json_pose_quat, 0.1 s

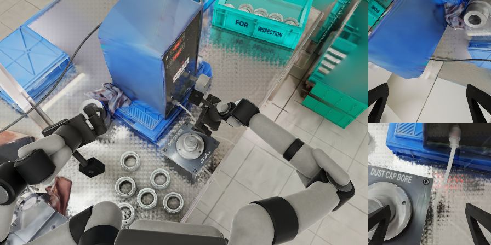R 455 -45 153, 17 54 -82, 94 -33 -2, 88. L 281 238 446, 78 -4 -62, -29 86 -42, 89. Camera -38 -20 1115, 44 3 -90, 7 -100 1
{"right": {"position": [0.455, -0.045, 0.153], "rotation": [0.180, -0.780, -0.551, -0.237], "gripper": 0.088}, "left": {"position": [0.281, 0.238, 0.446], "rotation": [0.415, -0.228, 0.871, -0.131], "gripper": 0.089}}

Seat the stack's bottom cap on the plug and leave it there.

{"right": {"position": [0.482, -0.075, 0.149], "rotation": [0.172, -0.783, -0.546, -0.245], "gripper": 0.089}}
